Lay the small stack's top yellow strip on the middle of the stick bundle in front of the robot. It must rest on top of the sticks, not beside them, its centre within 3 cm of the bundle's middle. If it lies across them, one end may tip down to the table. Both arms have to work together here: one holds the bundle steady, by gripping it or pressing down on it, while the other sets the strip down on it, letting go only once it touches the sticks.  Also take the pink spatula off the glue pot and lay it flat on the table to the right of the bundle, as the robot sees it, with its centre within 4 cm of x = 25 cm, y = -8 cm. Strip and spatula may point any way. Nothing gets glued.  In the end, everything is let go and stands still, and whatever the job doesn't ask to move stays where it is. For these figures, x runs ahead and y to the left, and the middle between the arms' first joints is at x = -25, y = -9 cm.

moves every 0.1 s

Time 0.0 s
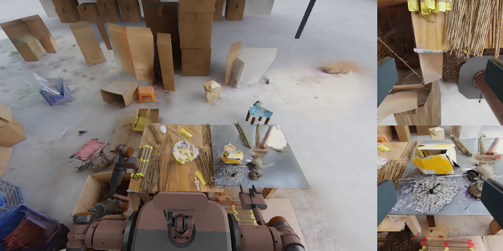C546 R594785375501536593600501499078e603760224 L392782399500600501600500494078e382763340

R484506504496499499500
R468514507492497499500
R452518512489496499491
R443520515487495499490
R437521516486495500491
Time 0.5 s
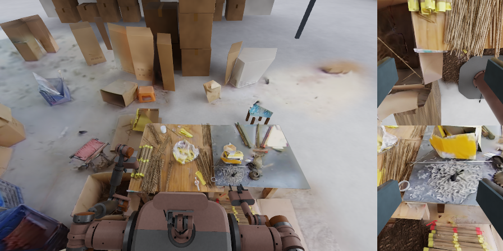C546 R574795380496553585600498505068e589769236 L392782399500600501600500494078e382763340

R438522516486495499493
R438521516486495499492
R439520516487495499494
R438521515487494498492e471511552
R437522515486494498493e479510557
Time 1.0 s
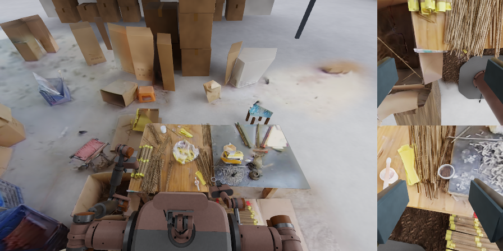C546 R542807388490573568599499515055e567777260 L392782399500600501600500494078e382763340

R440523515485494497491
R442525514484494498493
R444527513489496499490e485499549
R449529512494498499491e498500540
R466527507497497498493
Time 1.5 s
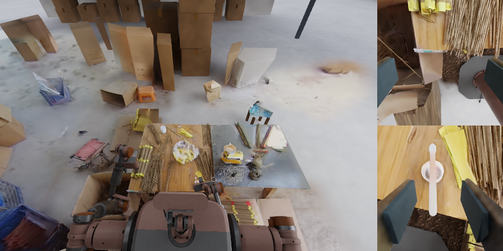C546 R515821395487585552597501523039e559778283 L392782399500600501600500494078e382763340

R479520502498498499495
R491511500e507502510
R498504499e510503507
hold
R502501500
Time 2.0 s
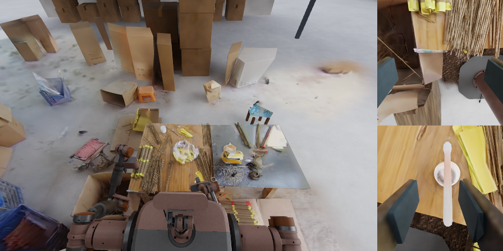C546 R510824396486585551597501524036e560778287 L392782399500600501600500494078e382763340

R502501499
R502501499
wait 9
R504512504500501500495
R507523507500502500495
R506524505500501500494e521505511
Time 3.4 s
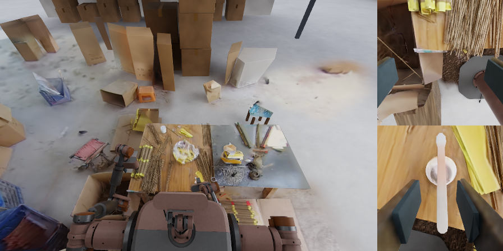C546 R512830397488585551598501522031e562778288 L392782399500600501600500494078e382763340

R503521502500500500494e525505513
R502511501501499499494
R501504500500500499494
R500500500500500500494
R500499500500500500494
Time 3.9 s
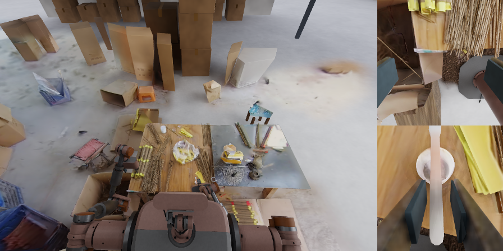C546 R513834398488585551598500522020e567779291 L392782399500600501600500494078e382763340

R500500500500500500494
R499500500500500500494
R500500500500500500494
R500500500500500500494
R500500500500500500495
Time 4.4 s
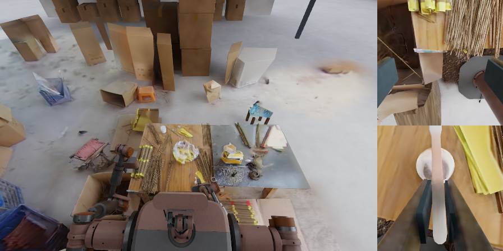C546 R513834398488585551598500522011e567779291 L392782399500600501600500494078e382763340

R500500500500500500495
R500500500500500500495
R500500500500500500495
R499491500500500500507
R498482500
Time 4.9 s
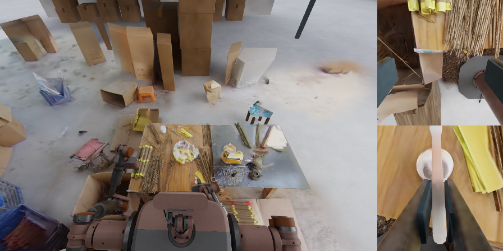C546 R513832397488585551598500522011e567779291 L392782399500600501600500494078e382763340

R497481501e509500512
R497483501e513501516
R499491501
R500497501
hold
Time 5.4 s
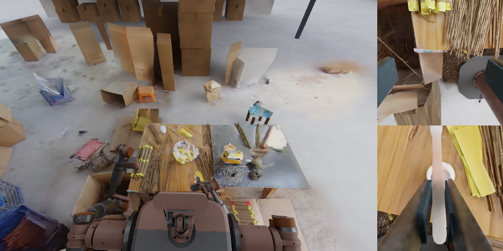C546 R512827398488585552598500522011e569779296 L392782399500600501600500494078e382763340

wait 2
R488501503
R475502507498501500500
R458503511496502499500e474487533
R447502513496502499500e469481542
R450509514497500498500
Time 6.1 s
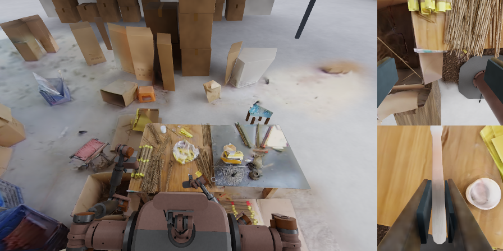C546 R495829403491588547598501518011e560774307 L392782399500600501600500494078e382763340

R457517512498500499500
R476521506
R491520501e503495516
R499515500e511498515
R502511502
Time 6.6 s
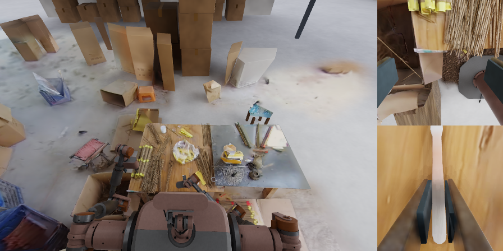C546 R486838405491588546598500518011e555769316 L392782399500600501600500494078e382763340

R501505501
hold
hold
hold
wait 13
R500500500500500500515 L514509510501500500500
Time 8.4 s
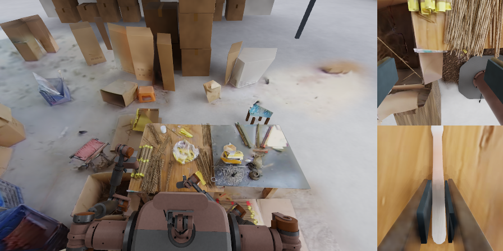C546 R486839405491588546598500519016e556769317 L392782400500600502600500494078e383763340

R500500500500500500515 L528517520503500500500
R500485500500500500505 L541525528504501500500
R501470500e510498513 L548530533505501500500
R521468501505495502500e542511505 L552533535505501500493
R543474502510489503500 L551532534505501500493e515495508
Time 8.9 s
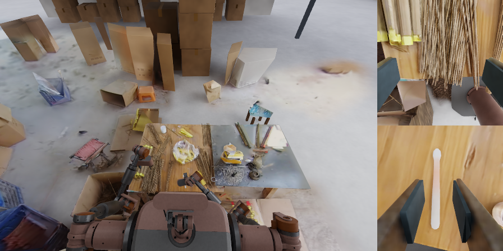C546 R490827406486585550597501524025e566771318 L415796415500599510600500494074e392763341

R559487502513487505509 L551532534505501500494e512492512
R565498500514486506509 L551532535505502500500
R564501499513487505507 L550532534505502500495
R563503498512488504500 L550533534505501500500
R548502499509491504500 L548534531503501500494e519480522
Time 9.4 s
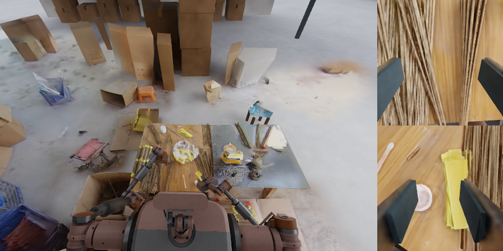C546 R521825406466570563588501547038e606777305 L442814433502598520600500492066e403758347

R536503499506493502500 L547534528502501500495e520472527
R519502500503497501500 L533526521
R507501499e505500494 L523519513
L512509506
L504502501e499493507
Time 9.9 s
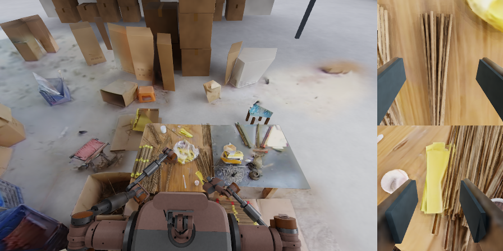C546 R528826405463567564586500550038e616775301 L455824440502598521600500491064e411750354

Le495496505
hold
hold
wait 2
R495511503 L499513504500500500495
R490522506500501500500 L499526507500501500495
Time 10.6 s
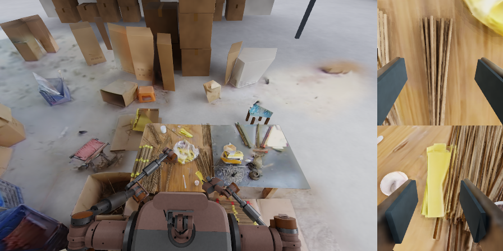C546 R526828406462567564587500550038e615775301 L455827442502598522600500491061e410748356

R492524504 L498527505499501501494
R495520501 L499523503499500501494e502487510
R499513500 L500518503500500500494e499489509
R500508500 L498515502500501501495
R500504500500501500495e496502497 L498508500500500500494
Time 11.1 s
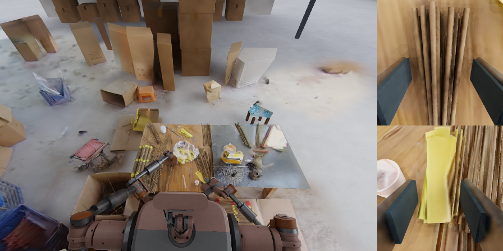C546 R525836407463567565587500550037e612776302 L454838443501598521600501491052e412744359

R500502500500501500495e496502496 L499502500500500500494
R500500499500500500494 L500500500500500500494
R500500500500500500494 L501500500500500500494
R500500500500500500494 L500500500500500500494
R500501499500500500494 L500500500500500500494
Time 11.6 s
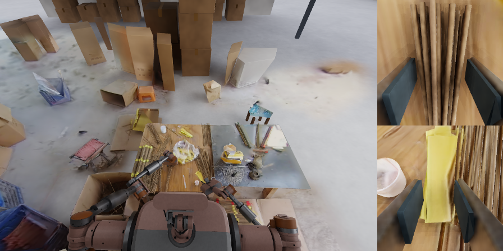C546 R525836407463567565587500549027e611777301 L454838443501598521600501491042e412744359

R500500500500500500494 L500500500500500500494
R500500500500500500494 L500500500500500500494
R500500500500500500494 L500500500500500500494
R500500500500500500494 L500500500500500500494
R500500500500500500495 L500500500500500500494
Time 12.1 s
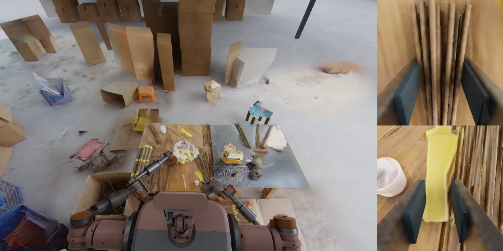C546 R525836407463567565587500549023e611777301 L454838443501598521600501491033e412744359

R500500500500500500495 L500500500500500500494
R500500500500500500507 L500500500500500500494
L500500500500500500494
L500500500500500500494
L500500500500500500494
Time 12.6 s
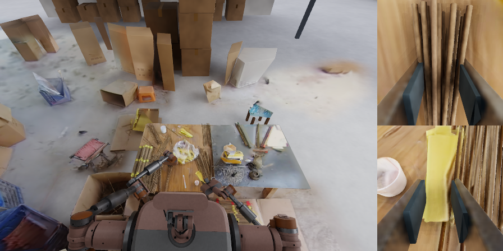C546 R525836407463567565587500549023e611777301 L454838443501598521600501491026e412744359

L500500500500500500495
L500500500500500500495
R500489500 L500500500500500500507
R500478500
R500476501
R501479501 Le494496505
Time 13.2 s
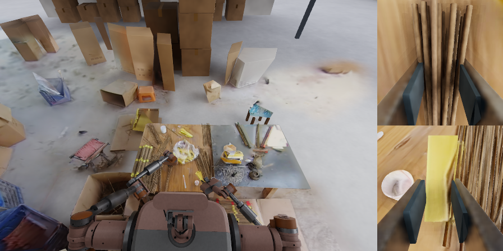C546 R524829406463567564587500550023e611776301 L454838443501598520600500491027e412744359

R500488500 Le494496505
R500496500
hold
hold
hold
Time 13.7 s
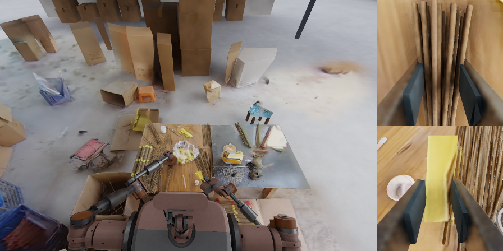C546 R524827406463567565587500550023e612776301 L454838443501598521600501490027e411743360

hold
hold
hold
hold
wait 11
R483499501499496499500
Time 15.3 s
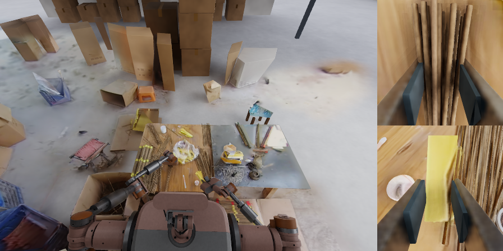C546 R523827406463567564587500550023e610776302 L454838443501598521600501490027e411743360

R467497501498493497500
R449494502497489497500
R438493502496486496500
R435494502496486496500
R433493502496486496500e452489537
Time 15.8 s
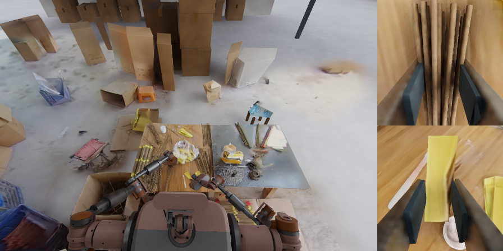C546 R500826407456573552576498565023e598774318 L454838443501598521600501490027e411743360

R434494501495485496500
R435493501495486496500
R435493502496486496500
R434493502496486496500
R451505501497490497500
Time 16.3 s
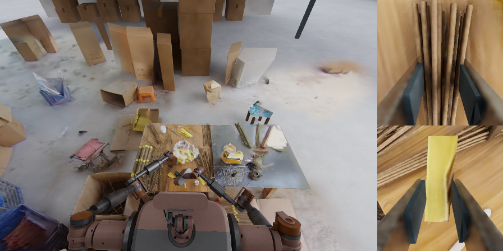C546 R465823409450580533554499584023e571763336 L454838443501598521600501490027e411743360

R467516500498493498500
R483517499498497499500
R495514500
R499510500
R500511499
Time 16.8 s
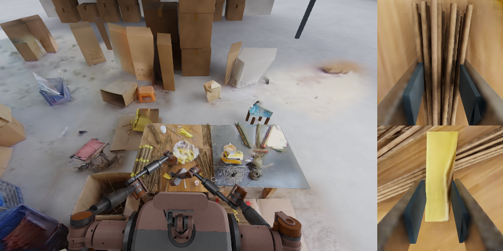C546 R459830410450581530551500586023e561759338 L454838443501598521600501490027e411743360

R500507499e495503494
R500502500
hold
hold
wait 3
R499503499
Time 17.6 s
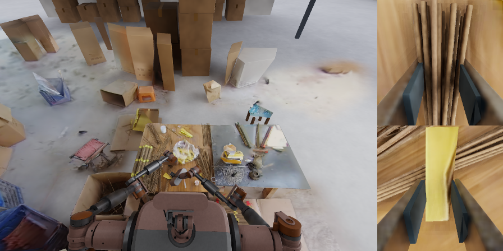C546 R459831410450581530551500586022e560759337 L454838443501598521600501490027e411743360

R498505500
R498504500500500500516
R499502500500500500516
R500500500500500500505
hold
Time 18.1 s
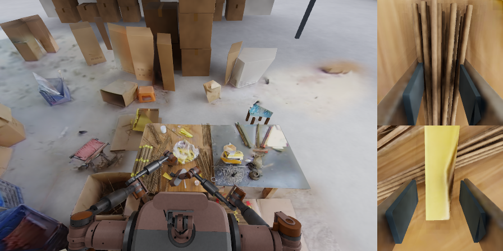C546 R458833410451582529551500586038e559759337 L454838443501598521600501490027e411743360

hold
hold
R501482500 L500500500500500500526
R502464499 L500500500500500500526
R521456491 L500500500500500500510
R541457484 Le495495505
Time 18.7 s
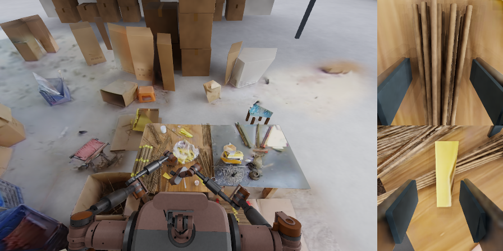C546 R462818406450582529550501586038e567761337 L455838443502598520600500490052e410743360

R556466482 L500487500e488496505
R558473478 L498474501
R547481483 L494460499
R533487488 L486452497
R516493494 L468460494
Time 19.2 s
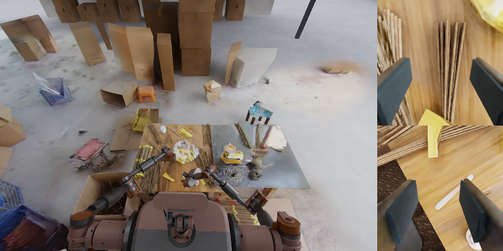C546 R485808398451582530550499586038e589766333 L450820443501598521600501490052e399743362

R505498498 L455471490
L450480488
L453483488
L466488491
L477492493
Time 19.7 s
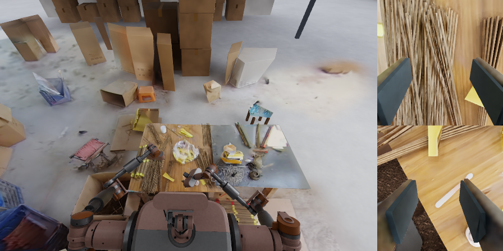C546 R486808397451582530550499586038e590766333 L428810439501598522600501491052e378745358

L489497495
L498500497
L502502498
L502502497
L501501498
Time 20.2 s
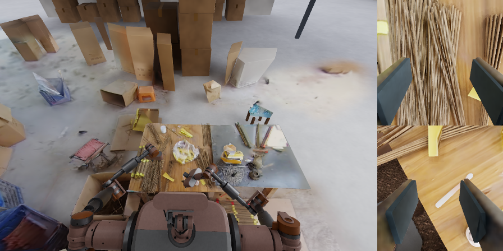C546 R486808397451582530550499586038e590766333 L427810439501598521600501491052e376745358

hold
hold
hold
hold
hold
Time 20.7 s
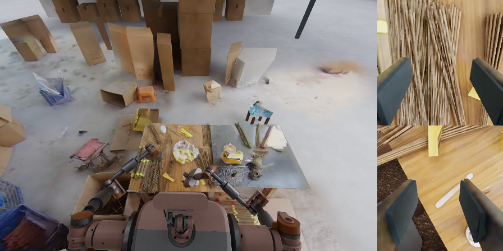C546 R486808397451582530550499586038e590766333 L427810438501598521600501491052e376745358

hold
hold
hold
hold
hold
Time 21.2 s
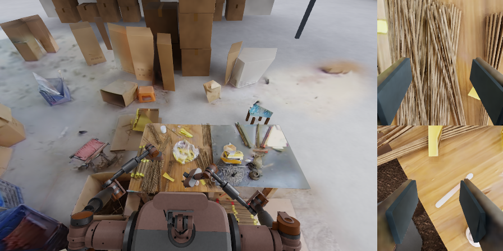C546 R486808397451582529550499586038e590766333 L427810438501598521600501491052e376745358

hold
hold
hold
hold
hold
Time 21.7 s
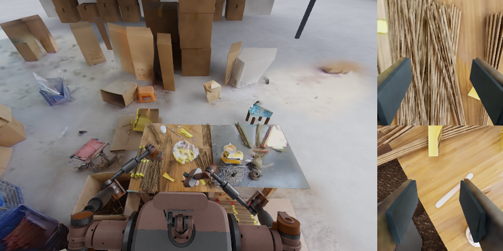C546 R486808397451582529550499586038e590766333 L427810438501598521600501491052e376745358

done
